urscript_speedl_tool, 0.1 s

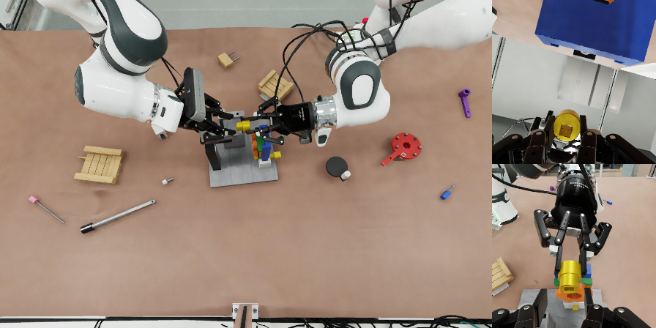R -56 628 345, 76 64 11, 13 2 -99, 46. L -3 641 348, -98 18 -7, 11 26 -96, 32. Camera 932, -2 94 34, 100 2 0

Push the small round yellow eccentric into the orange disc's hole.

speedl(in_tool([-0.002, 0.002, 0.006, 0.00, 0.00, 0.00]), a=5) # right
rq_move(122) # right
speedl(in_tool([0.000, 0.000, 0.000, 0.00, 0.00, 0.00]), a=5) # left
rq_move(255) # left
